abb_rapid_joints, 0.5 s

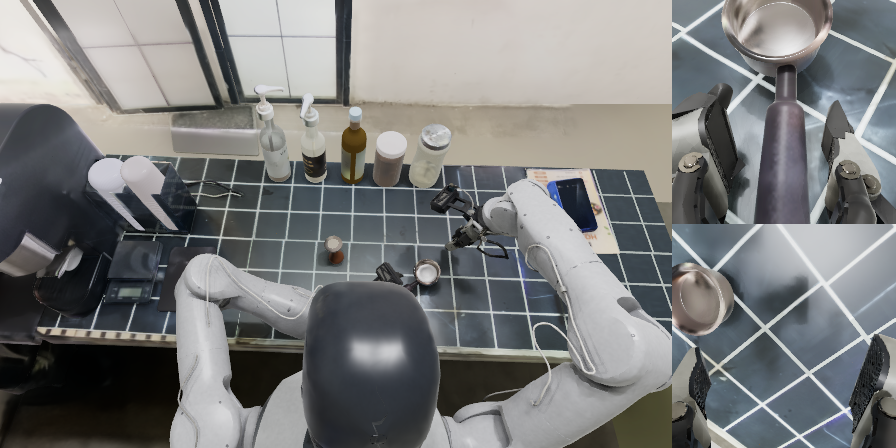R joints -108 64 101 -90 42 -34 46, 475 -265 160, 20 24 -95, 77 -64 0, 92. L joints -7 -72 31 -115 -12 37 23, 367 -145 41, 53 -79 -30, -82 -57 6, 52. Camera 16 22 1070, 46 3 -89, 5 -100 -1
T_ROB_R: MoveAbsJ [-107.6,64.5,100.9,-90.3,42.3,-34.5,45.7], vmax, fine, tool0;
T_ROB_R: g_MoveTo 92.4;
T_ROB_L: MoveAbsJ [-7.1,-71.7,31.3,-114.7,-12.0,36.5,22.7], vmax, fine, tool0;
T_ROB_L: g_MoveTo 51.9;

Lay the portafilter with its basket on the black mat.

T_ROB_R: g_MoveTo 93.1;
T_ROB_L: MoveAbsJ [-6.7,-71.9,31.6,-114.4,-11.8,36.5,22.9], vmax, fine, tool0;
T_ROB_L: g_MoveTo 11.9;
